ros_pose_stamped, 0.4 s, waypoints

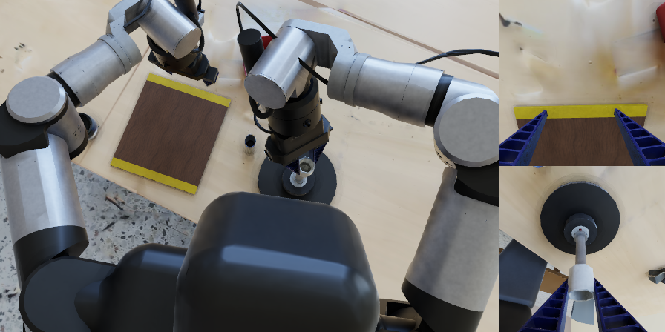R 284 -85 174, -26 -20 -94, 62 -79 0, 33. L 494 201 42, 12 -2 -99, -19 -98 0, 91. Camera 92 -1 983, 21 3 -98, 14 -99 0
right_pose: {position: {x: 0.2836, y: -0.0847, z: 0.1743}, orientation: {x: 0.932, y: 0.322, z: -0.158, w: 0.055}}
right_gripper: {position: 0.0328}
left_pose: {position: {x: 0.4944, y: 0.2013, z: 0.0418}, orientation: {x: 0.993, y: -0.095, z: 0.062, w: 0.006}}
left_gripper: {position: 0.0913}

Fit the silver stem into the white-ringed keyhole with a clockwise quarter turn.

right_pose: {position: {x: 0.2836, y: -0.0846, z: 0.1642}, orientation: {x: 0.931, y: 0.321, z: -0.161, w: 0.057}}
right_gripper: {position: 0.0000}
left_pose: {position: {x: 0.4942, y: 0.2017, z: 0.0418}, orientation: {x: 0.993, y: -0.095, z: 0.062, w: 0.006}}
left_gripper: {position: 0.0904}
